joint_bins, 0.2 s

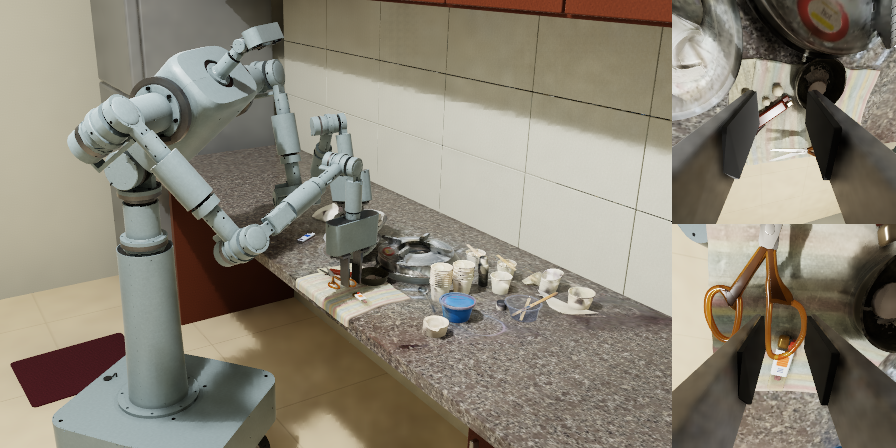R joints -7 101 -158 83 34 -106 104, 435 -11 47, -3 1 -100, 49 87 0, 31. L joints -150 -100 141 -124 -1 128 -108, 399 141 121, 20 -14 -97, 79 -57 24, 37. Camera 1001 -1677 845, -32 88 -34, 94 34 0

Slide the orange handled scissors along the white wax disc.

117 131 127 132 112 124 126 59 126 133 118 123 121 131 135 104
